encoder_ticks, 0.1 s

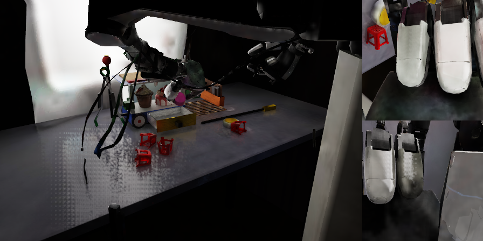R joints -41 -15 31 11 -19 96, 369 -223 212, 97 26 -1, 1 -1 100, 27, tips 41 96 68, 43 43 73, 27 74 5, 41 73 -7, 56 69 -19. L joints 26 -71 72 91 -39 45, 459 13 100, 20 -5 -98, -25 -97 0, 40, tips 34 -105 75, 36 -40 78, 19 -74 13, 33 -75 -3, 47 -74 -14. Camera -288 583 412, 73 -56 -38, -61 -79 0
1582,1879,2398,2169,1833,3138,27,41,96,68,43,43,73,27,74,5,41,73,-7,56,69,-19,2344,1236,2866,3083,1604,2562,40,34,-105,75,36,-40,78,19,-74,13,33,-75,-3,47,-74,-14

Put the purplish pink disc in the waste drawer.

1582,1879,2398,2169,1833,3138,23,41,97,68,43,43,73,27,74,5,41,73,-7,56,69,-19,2370,1217,2889,3045,1595,2608,0,34,-106,75,36,-40,78,19,-74,13,33,-75,-3,47,-74,-14
